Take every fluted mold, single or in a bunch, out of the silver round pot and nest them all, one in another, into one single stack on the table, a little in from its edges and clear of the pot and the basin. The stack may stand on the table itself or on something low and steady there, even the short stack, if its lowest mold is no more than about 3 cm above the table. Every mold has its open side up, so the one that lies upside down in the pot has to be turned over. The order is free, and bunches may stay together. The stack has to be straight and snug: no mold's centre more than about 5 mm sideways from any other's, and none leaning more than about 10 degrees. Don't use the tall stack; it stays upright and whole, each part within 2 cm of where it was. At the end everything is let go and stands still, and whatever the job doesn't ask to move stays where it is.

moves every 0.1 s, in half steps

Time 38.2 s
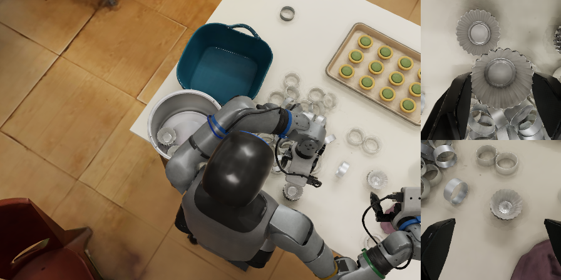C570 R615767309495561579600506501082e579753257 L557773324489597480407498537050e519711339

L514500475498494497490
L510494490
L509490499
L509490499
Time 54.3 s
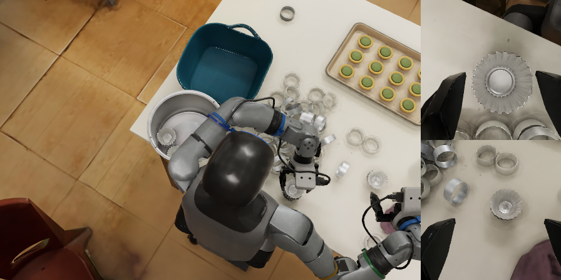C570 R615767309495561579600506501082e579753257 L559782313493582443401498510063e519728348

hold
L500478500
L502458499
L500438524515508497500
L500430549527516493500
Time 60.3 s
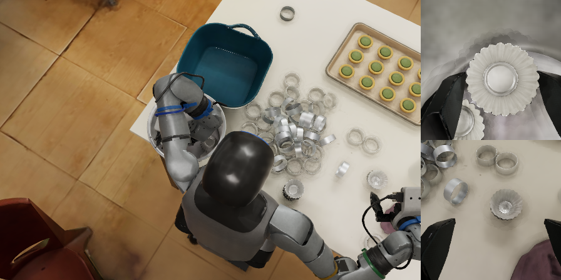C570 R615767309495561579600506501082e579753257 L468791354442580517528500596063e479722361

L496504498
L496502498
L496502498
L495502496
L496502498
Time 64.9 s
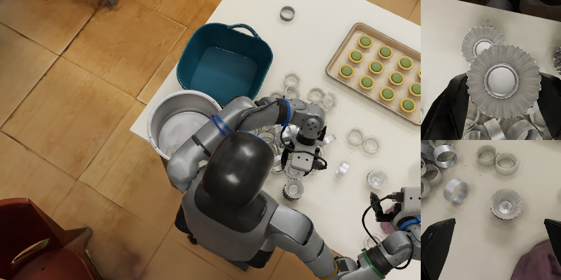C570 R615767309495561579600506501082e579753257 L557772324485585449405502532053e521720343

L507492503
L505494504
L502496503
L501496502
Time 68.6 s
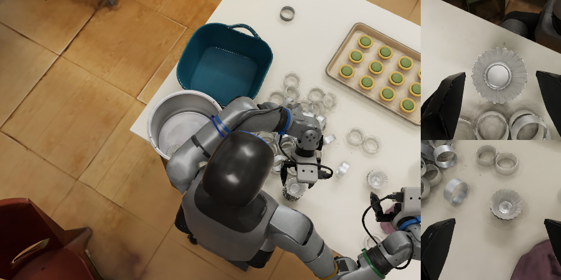C570 R615767309495561579600506501082e579753257 L559772316493581442401499511064e520716342

L502422579511502480500
L496440610517504471500
L467460631520510469500
L441472629522514472500
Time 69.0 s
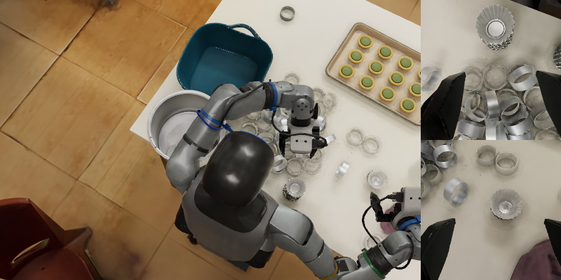C570 R615767309495561579600506501082e579753257 L557761335506585448402515512064e510711348

L406480607518518480500
L385484583515522487500
L366486557513526494500e389488529
L360484541513528494500e384494520
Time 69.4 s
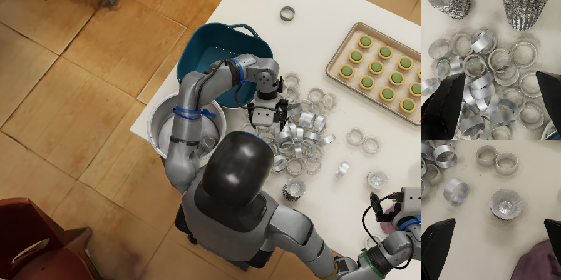C570 R615767309495561579600506501082e579753257 L536758351510588454405522522064e493709354

L358492523513528494500
L357504515511528495500
L356520503510526498500
L356534496510526500500
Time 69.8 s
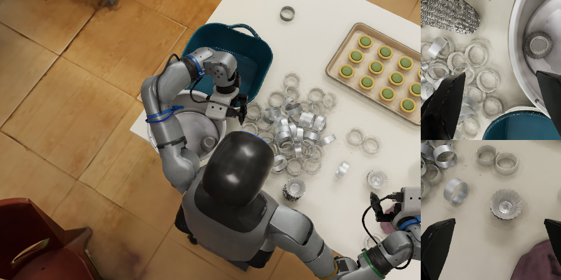C570 R615767309495561579600506501082e579753257 L511758354510590458409525533064e471711354

L364556483507526510500
L372570474500524517500
L388586461493522532500
L396594453486518539500
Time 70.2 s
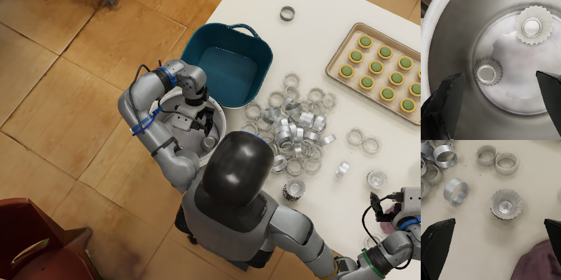C570 R615767309495561579600506501082e579753257 L490771349496590456411516542064e459717350

L415588452487516541500
L431576458488514535500
L454554469491512526500
L466540475494510519500
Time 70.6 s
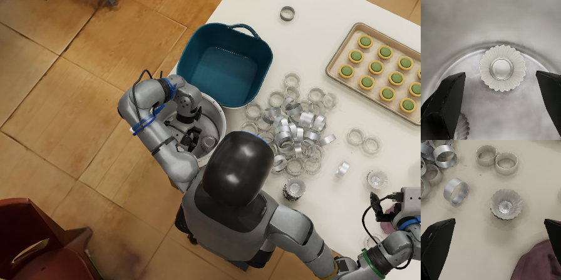C570 R615767309495561579600506501082e579753257 L478783343476583450411502546064e458722352

L484520487498506511500e498516504
L494510492499504506500e496512501
L502500496
L507496495
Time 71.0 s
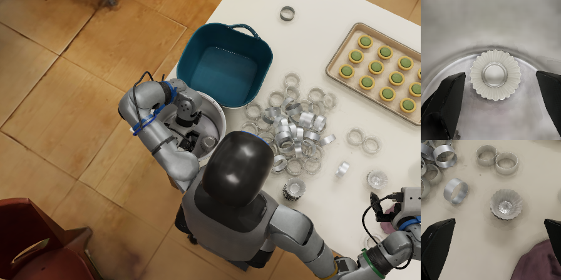C570 R615767309495561579600506501082e579753257 L476785342471583451412497548064e458724352

L504498492
L504498492
L503500493
L501500494
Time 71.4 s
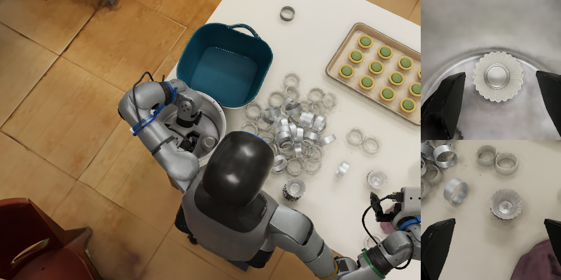C570 R615767309495561579600506501082e579753257 L477785341472582451412498548064e458724352

hold
hold
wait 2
L500504500
L500508500
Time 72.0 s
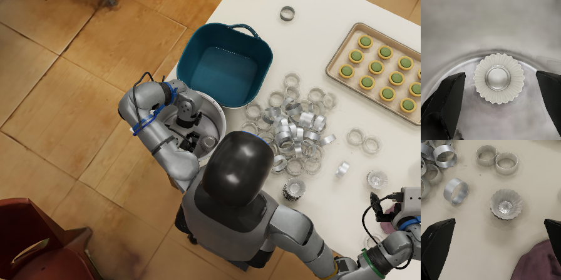C570 R615767309495561579600506501082e579753257 L477785341472582450412499547064e458724352

L498512501
L497514502
L498514504
L498510504
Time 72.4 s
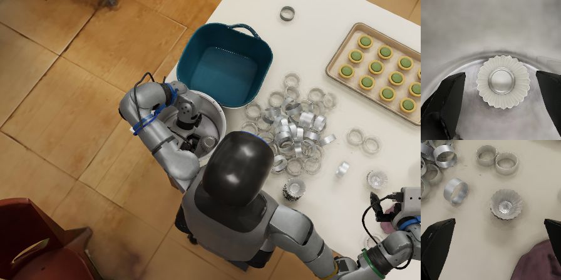C570 R615767309495561579600506501082e579753257 L477787340473581449412500547064e458725353

L498510504
L496512505
L496514505
L497516507
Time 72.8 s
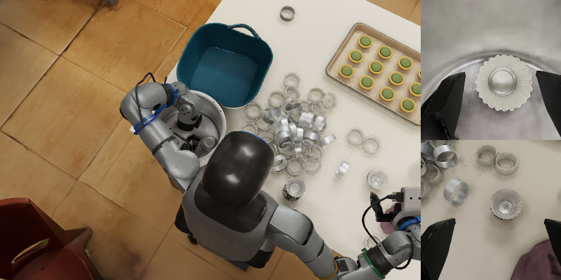C570 R615767309495561579600506501082e579753257 L477789340473581449412500547064e459726353

L497512507
L496512505
L496512505
L496510505
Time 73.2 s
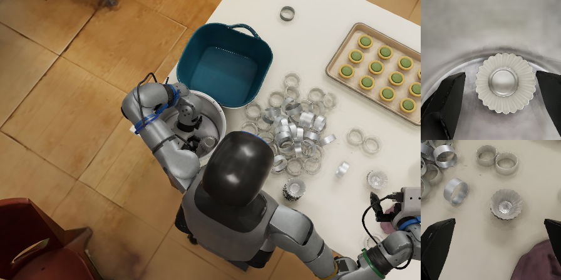C570 R615767309495561579600506501082e579753257 L477791340472581449412500548064e459727354

L497504507
L498502504
L498502504
L496502505
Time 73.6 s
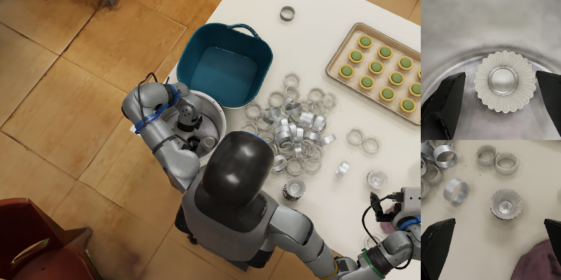C570 R615767309495561579600506501082e579753257 L477791340472582449412500548064e460727354

L496502505
hold
hold
hold
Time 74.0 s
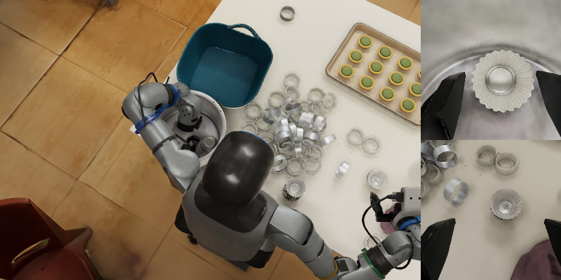C570 R615767309495561579600506501082e579753257 L477791340472582450412499548064e460727354

hold
L500500500499500498460
L500500500499500498460
L500500500500500500460
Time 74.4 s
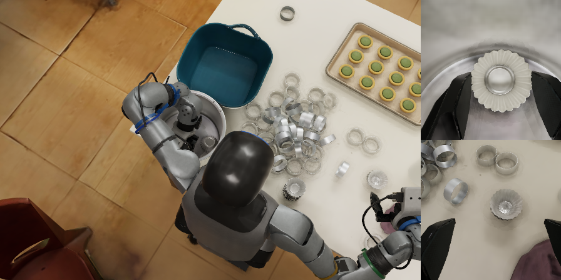C570 R615767309495561579600506501082e579753257 L477791341472582450412500548051e460727354

L500500500500500500460
L499500498500500500460
hold
L500480500
L500458500
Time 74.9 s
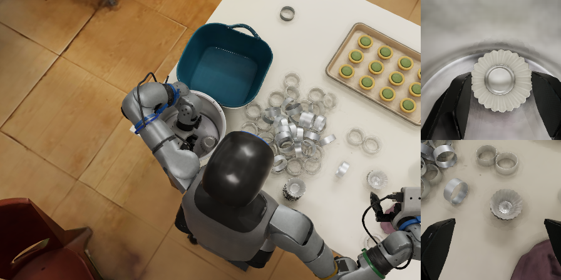C570 R615767309495561579600506501082e579753257 L476790341471583452413498549051e459726354

L527432511501498487490
L551418518503498476490
L578408528506496464490
L593404532509492457490
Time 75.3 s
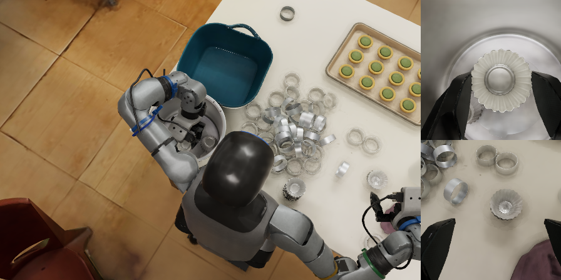C570 R615767309495561579600506501082e579753257 L485776346484588456413508548051e458720351

L604398530511488456490
L608394529512486458490
L617398521509482467490
L622404517504478475490
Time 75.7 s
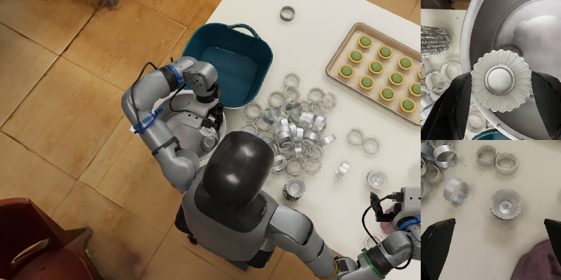C570 R615767309495561579600506501082e579753257 L503760351505593463412522543051e463714351

L636432510498474487490
L647454505494470495490e605454514
L655484495490470500490e621468513
L651502490490468502490
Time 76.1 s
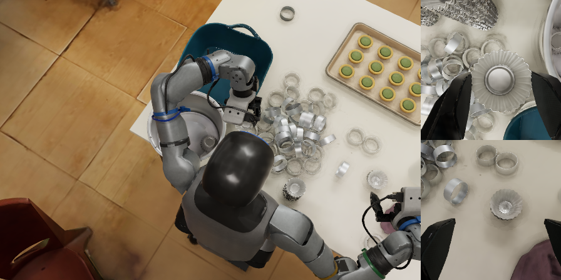C570 R615767309495561579600506501082e579753257 L527755351509592462407521530051e482707354

L646514471488468504490
L642518455487470506490
L626516429484474509490
L613516417482474510490
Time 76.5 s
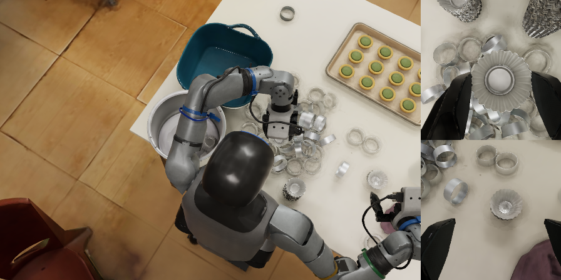C570 R615767309495561579600506501082e579753257 L549761341505590457402514517051e502709352

L581510414482478510490
L561508416484482511490
L537502435487486509490
L527498447491490504490
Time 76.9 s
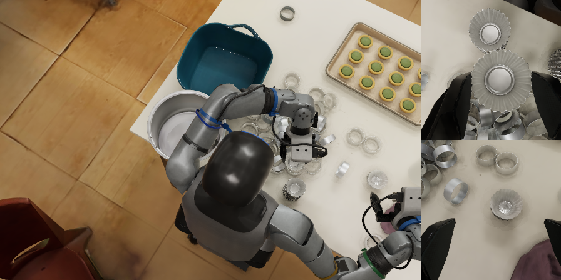C570 R615767309495561579600506501082e579753257 L557765328501587450400506508051e512711347

L517492476494492499490
L511490488
L510488498
L509488499
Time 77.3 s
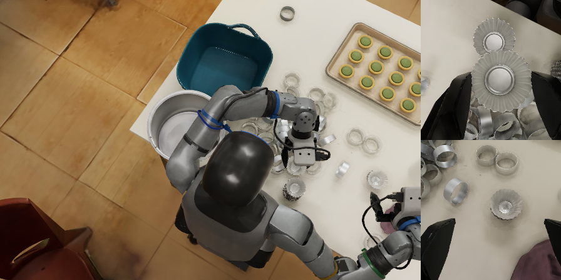C570 R615767309495561579600506501082e579753257 L558765325501586448400505506051e513711346

L509488499
L509488499
L507490500
L506492501
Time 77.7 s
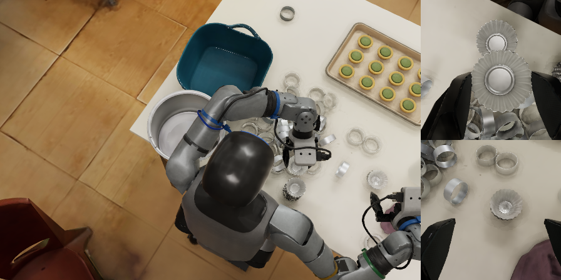C570 R615767309495561579600506501082e579753257 L558764325502586448400506506051e513711346

L503496500
hold
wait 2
L501506480496500505490
L502512457494500509490
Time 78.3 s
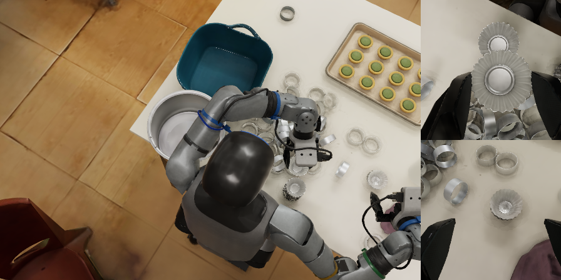C570 R615767309495561579600506501082e579753257 L559764324502585448400506505051e514711345

L502524440492498513490
L500530437490498514490
L500538454492498510490
L498542472495498506490
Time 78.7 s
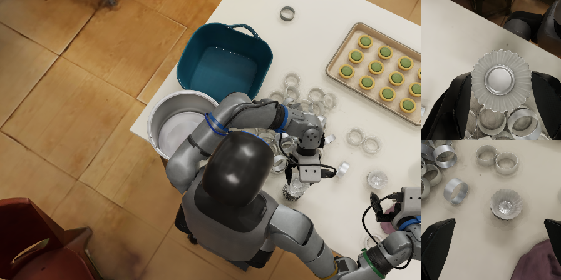C570 R615767309495561579600506501082e579753257 L560769314498583445400500505051e518712342

L498540490496498505490
L494538499
L495526503
L496516505
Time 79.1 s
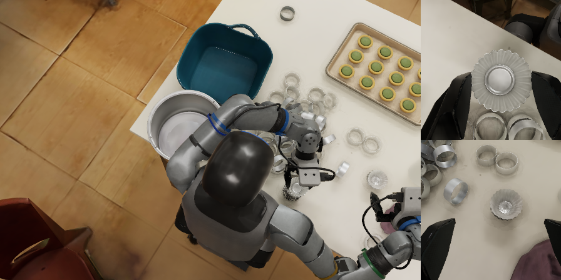C570 R615767309495561579600506501082e579753257 L560773313497582443400499503051e519715342

L495510503
L494508502
L494508502
L494508502
L496508501
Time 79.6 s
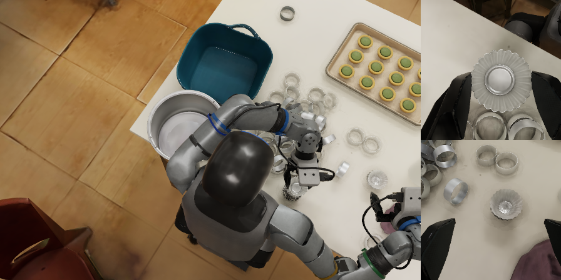C570 R615767309495561579600506501082e579753257 L559774313497582443400499503051e519715343

L497504500
hold
hold
hold
L500502500500500500514
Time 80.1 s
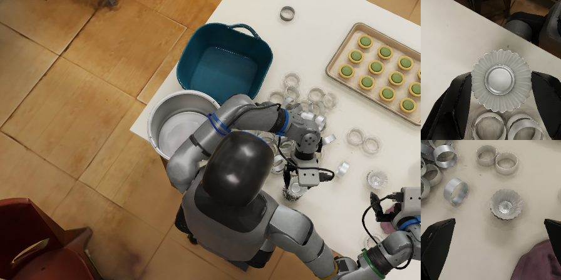C570 R615767309495561579600506501082e579753257 L559774313497582443400498504051e519716343

L500502500500498500514
L500500500500498500512
hold
hold
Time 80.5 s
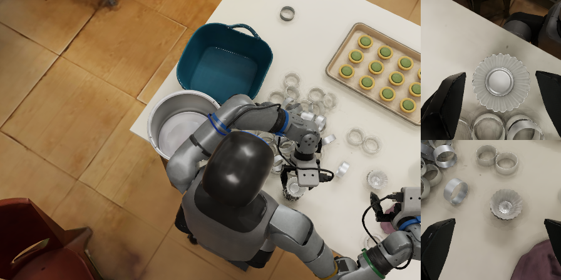C570 R615767309495561579600506501082e579753257 L559774313496582443400498503063e519715343

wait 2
L503480505
L506462508500500497500
L518450543500490490518
L528446575497482482518
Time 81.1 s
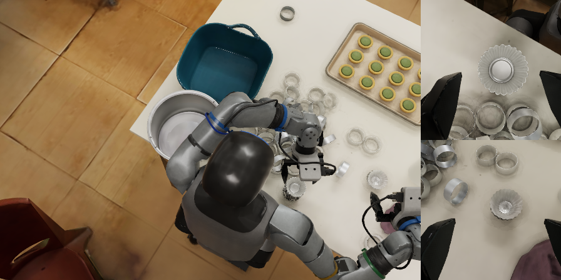C570 R615767309495561579600506501082e579753257 L561769318501583444400501500075e516714344

L512454611494474477510
L490464629494472477500
L452474631493474480500
L429480618495478482500
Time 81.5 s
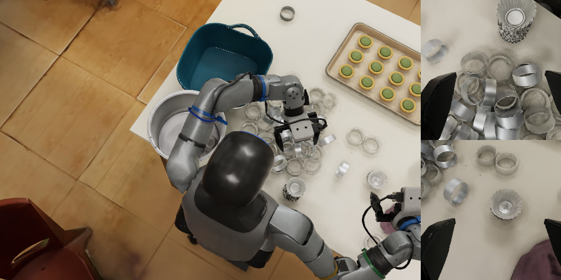C570 R615767309495561579600506501082e579753257 L558762341523579443403515480080e504714353

L399484597492480486500
L383488574489482488500
L369492550489484491500
L365496533489486491500
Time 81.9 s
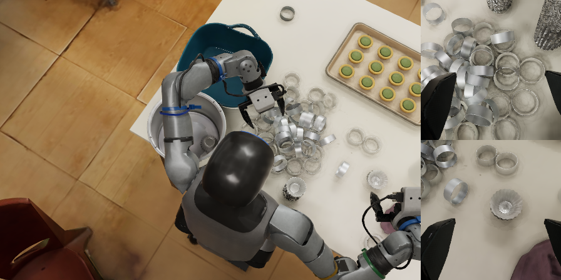C570 R615767309495561579600506501082e579753257 L536759356539573443409521464080e481714357

L359502515490484490500e360524478
L360504505494484487500e362536460
L361514490495480489500
L365524477496478491500
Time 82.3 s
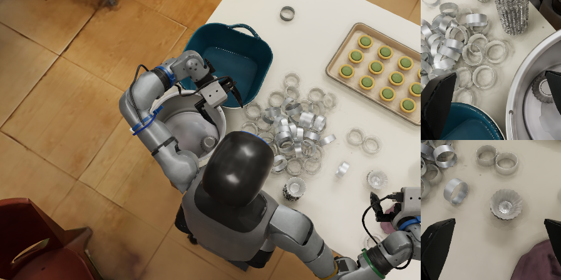C570 R615767309495561579600506501082e579753257 L510760359555566448419526448080e457720349

L376544469493468500500
L390558465490462510500
L445582470483460529500
L490598478481460540500
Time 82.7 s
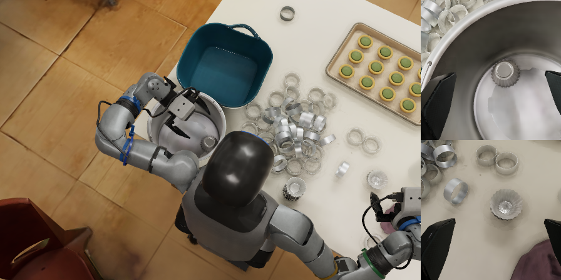C570 R615767309495561579600506501082e579753257 L494770355564566461435518426080e443729334

L521604478483464541500
L524600476486466536500
L520578476492474527500e514486524
L513560476495482521500
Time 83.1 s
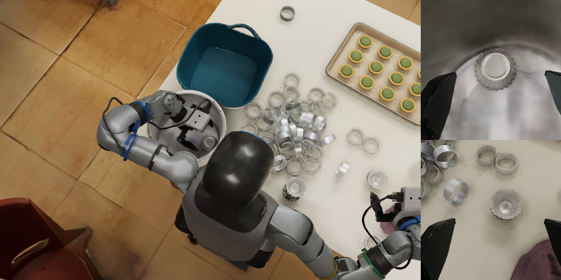C570 R615767309495561579600506501082e579753257 L497786352557576468451500413080e445727337

L510530486500492510500
L511508495
L504504492
L503502491
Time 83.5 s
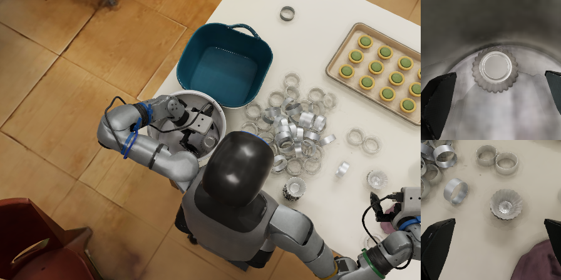C570 R615767309495561579600506501082e579753257 L498788352556578471454500411080e445727338

L503502491
L503502491
L501500494
hold
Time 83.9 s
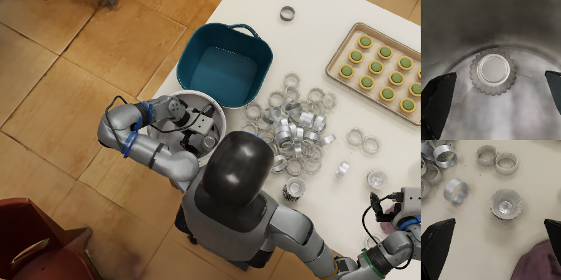C570 R615767309495561579600506501082e579753257 L498788351555578469452499412080e445727338

hold
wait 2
L500504497
L502508496
L501512494
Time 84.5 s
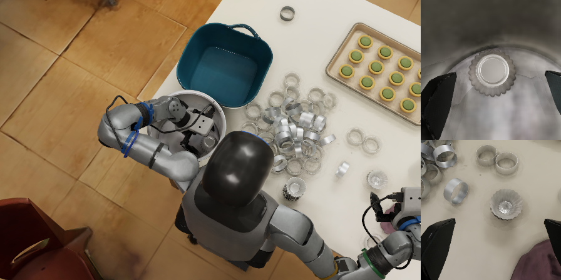C570 R615767309495561579600506501082e579753257 L498789351555578469452499412080e446727339

L501512494499502498500
L501512494
L499512498
L499512498
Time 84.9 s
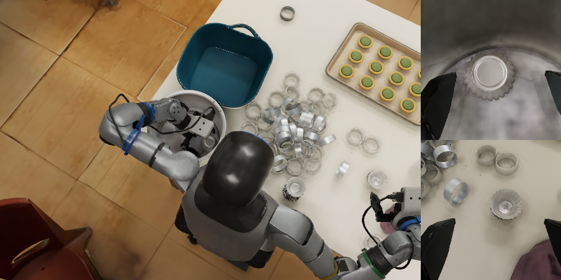C570 R615767309495561579600506501082e579753257 L498791350555577468451499413080e447726340

L498512501
L498512501
L498512501
L497512500
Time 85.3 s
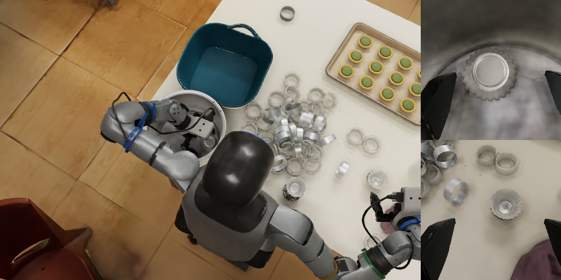C570 R615767309495561579600506501082e579753257 L498793350555577468451499413080e448726342

L499508498
hold
hold
hold
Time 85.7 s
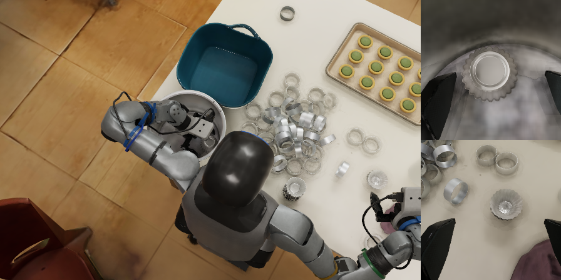C570 R615767309495561579600506501082e579753257 L498793350555577469451499413080e448726342

hold
hold
hold
hold
L501500504
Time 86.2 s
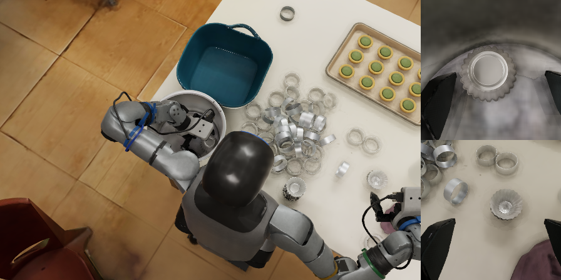C570 R615767309495561579600506501082e579753257 L498794350555577468451499413080e448726342

L502502506
L502506506
L501508502
L500510500
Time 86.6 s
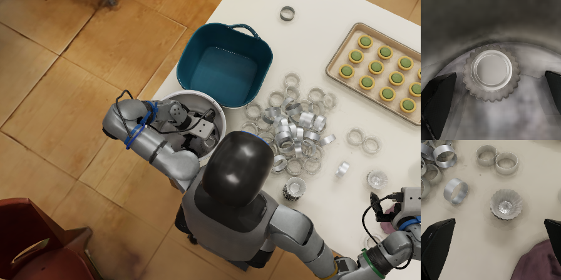C570 R615767309495561579600506501082e579753257 L499794350555577468450500413080e449726344

L498508501
L496508501498500504460
L494506502498498504460
L494506502498498504460
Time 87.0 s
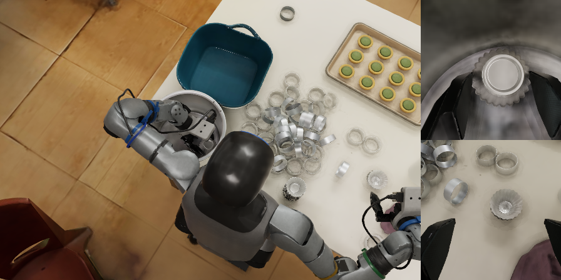C570 R615767309495561579600506501082e579753257 L499794350555577467448500414051e450726345

L492502503500496503460
L495502503500496503460
L494502502500496503460
L495504503
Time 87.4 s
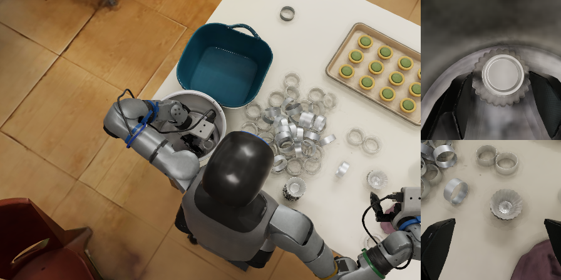C570 R615767309495561579600506501082e579753257 L499794350555577467449500414051e449726344

L495504503
L495504503
L495504503
L500500500500500500490
L500500500
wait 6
R498500504500498497486 L500480500
R496500508501496494486 L498458501
R491500516502492489492 L495424518514512488490
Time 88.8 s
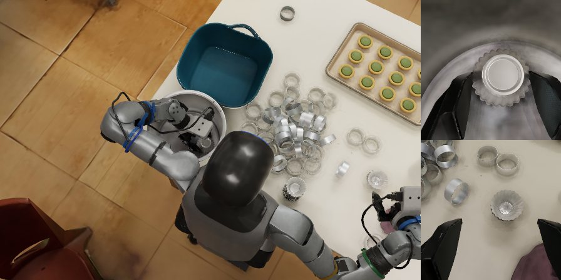C570 R614767309495561579600504503069e579753256 L498791351555577468450500413051e447727341

R489500520501490487500e498492490 L495402531523528477490
R486496522501488484500e497486485 L489392540537540469490
R478492525504484485500 L488392542546544468490
R472486527506480481500 L498396536554542465490
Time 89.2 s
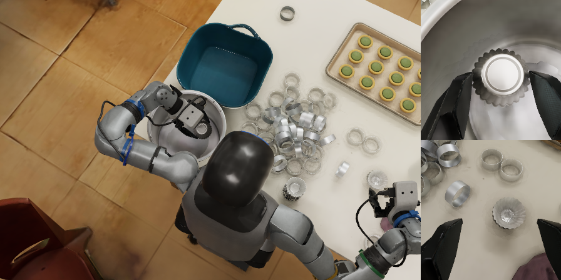C570 R612766313495561579599495510069e579752255 L496774357561573471436524427051e443728334

R472484522505476479500 L508402529555542464490
R467482518505474479500 L532412522557538463490e503490505
R465478517503472481500e498482487 L551416518556538461490e509486516
R461474515503472481500e499476484 L578422511556536458490
